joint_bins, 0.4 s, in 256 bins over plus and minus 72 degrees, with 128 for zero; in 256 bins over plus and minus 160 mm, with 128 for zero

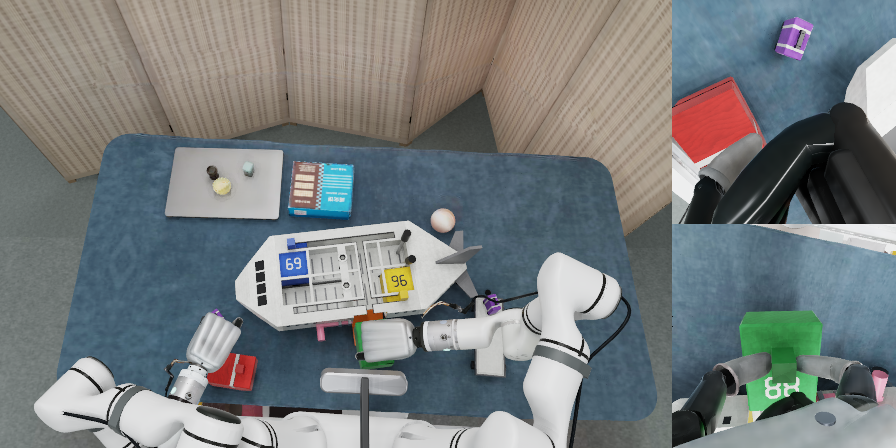R joints 72 -71 -21 -106 -110 56 -25, 203 -44 148, -2 8 -100, -16 98 8, 17, tips 3 100 118, -8 118 144, -14 80 85, -30 80 74, -46 82 67. L joints -19 -81 34 -106 88 105 60, 225 286 133, 23 -13 -97, 85 -47 26, 34, tips 8 94 125, 27 125 145, 22 86 74, 40 82 70, 57 84 61. Camera -16 50 1337, 40 0 -92, 3 -100 1

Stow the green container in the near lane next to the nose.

129 128 128 128 129 127 128 0 128 128 128 128 128 128 128 128 128 128 128 128 128 128 128 128 128 128 128 128 128 128 106 128 128 128 128 128 128 128 128 128 128 128 128 128 128 128
